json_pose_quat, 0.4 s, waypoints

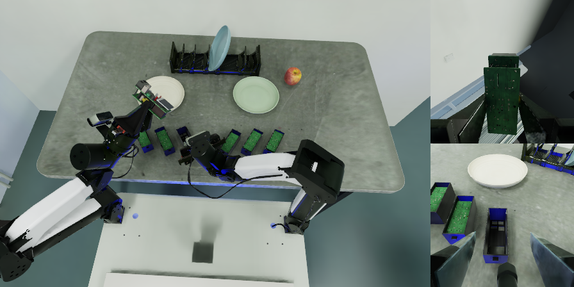R 247 50 106, 73 44 -52, 52 -86 0, 63. L 177 137 404, 55 -62 57, -65 11 75, 36. Camera -187 -29 920, 47 1 -89, 5 -100 2
{"right": {"position": [0.247, 0.050, 0.106], "rotation": [0.132, -0.838, -0.234, -0.474], "gripper": 0.063}, "left": {"position": [0.177, 0.137, 0.404], "rotation": [0.743, 0.461, 0.072, 0.480], "gripper": 0.036}}

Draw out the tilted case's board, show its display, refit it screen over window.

{"right": {"position": [0.239, 0.002, 0.149], "rotation": [0.132, -0.842, -0.246, -0.462], "gripper": 0.064}, "left": {"position": [0.208, 0.117, 0.348], "rotation": [0.670, 0.596, 0.099, 0.432], "gripper": 0.000}}
